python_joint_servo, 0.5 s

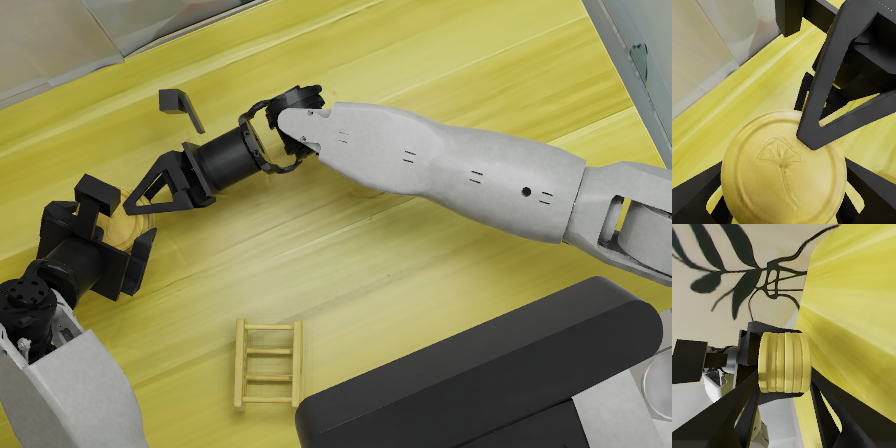R joints -24 -22 57 85 -104 -44 9, 459 187 122, -5 99 -16, 14 -15 -98, 54. L joints -14 7 11 -116 -39 35 75, 454 222 102, 44 -49 -75, -74 -67 0, 80. Camera 167 64 1249, 16 -7 -98, -38 -92 0
right.servo_j([-0.420, -0.381, 0.990, 1.483, -1.809, -0.763, 0.158])
right.gripper.move(0.054)
left.servo_j([-0.241, 0.123, 0.184, -2.018, -0.678, 0.608, 1.316])
left.gripper.move(0.080)

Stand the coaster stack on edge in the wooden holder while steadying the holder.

right.servo_j([-0.466, -0.407, 1.063, 1.487, -1.845, -0.720, 0.175])
right.gripper.move(0.045)
left.servo_j([-0.324, 0.121, 0.298, -2.048, -0.603, 0.552, 1.326])
left.gripper.move(0.090)
